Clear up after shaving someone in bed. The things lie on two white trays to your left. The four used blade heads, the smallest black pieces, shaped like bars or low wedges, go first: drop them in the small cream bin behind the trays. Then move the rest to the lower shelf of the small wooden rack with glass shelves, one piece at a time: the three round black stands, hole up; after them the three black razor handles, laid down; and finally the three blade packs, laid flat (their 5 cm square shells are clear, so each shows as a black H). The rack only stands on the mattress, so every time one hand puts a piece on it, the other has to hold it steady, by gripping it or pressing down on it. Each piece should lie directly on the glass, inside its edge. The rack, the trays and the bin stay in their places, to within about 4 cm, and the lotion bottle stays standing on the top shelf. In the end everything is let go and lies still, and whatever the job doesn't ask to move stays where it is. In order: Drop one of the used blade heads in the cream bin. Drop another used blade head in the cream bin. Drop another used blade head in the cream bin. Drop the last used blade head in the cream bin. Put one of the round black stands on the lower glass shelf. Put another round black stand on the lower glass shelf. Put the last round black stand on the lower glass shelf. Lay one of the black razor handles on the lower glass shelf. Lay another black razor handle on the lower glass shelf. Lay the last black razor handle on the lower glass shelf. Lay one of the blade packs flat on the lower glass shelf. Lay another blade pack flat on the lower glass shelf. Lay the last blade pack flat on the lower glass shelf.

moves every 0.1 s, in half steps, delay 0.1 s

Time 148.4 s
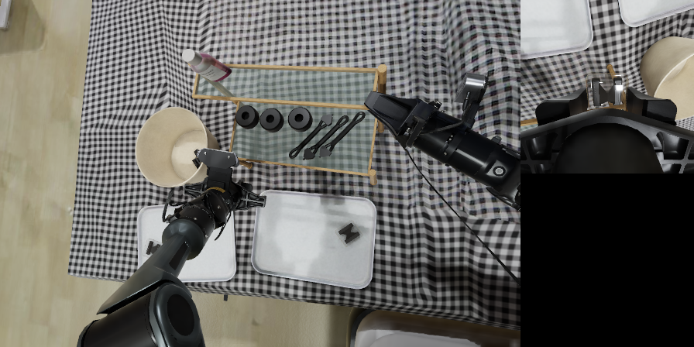C571 R496644297419501558499400500009 L424686267487594530404481518048

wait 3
L501502510498500498490
L507506519495500495490
L510504547493498493490
L519506570491498491490
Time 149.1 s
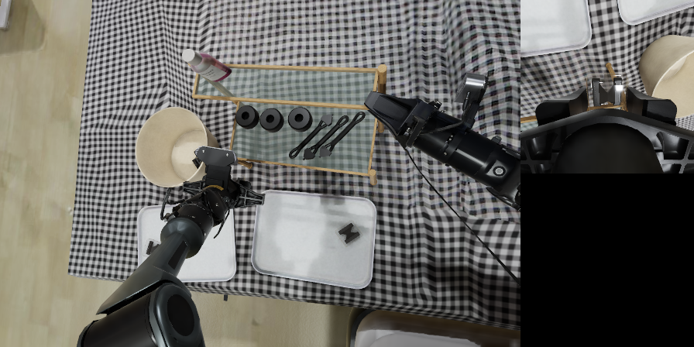C571 R496644297419501558499400500009 L424685269487595530403481518048

L526504591489498489490
L527502603488498487490
L526502593486498488490
L526500579489498489490
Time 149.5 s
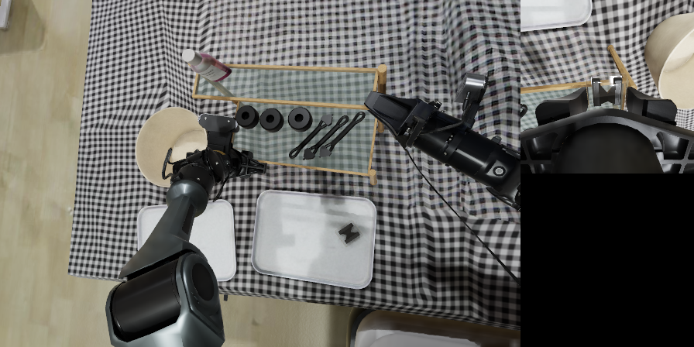C571 R496644297419501558499400500009 L426686287491596525403487518048

L522506550491498491490
L518510528493498493490
L512510515
L510508513500498498490
